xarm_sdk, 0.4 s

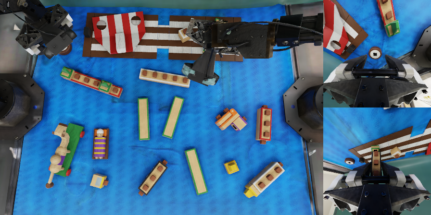R 198 -142 83, 47 -14 -87, 36 93 4, 31. L 197 332 42, 0 0 -100, -72 69 0, 62. Camera -138 9 678, 20 0 -98, 1 -100 0
right.set_servo_cartesian([197.9, -142.1, 82.6, 177.3, 29.1, 157.6])
right.set_gripper_position(422)
left.set_servo_cartesian([197.3, 332.2, 42.1, -179.9, 0.2, -133.9])
left.set_gripper_position(844)

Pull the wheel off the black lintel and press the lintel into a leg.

right.set_gripper_position(0)
left.set_servo_cartesian([185.3, 311.8, 137.1, -167.6, 1.5, -136.3])
left.set_gripper_position(850)
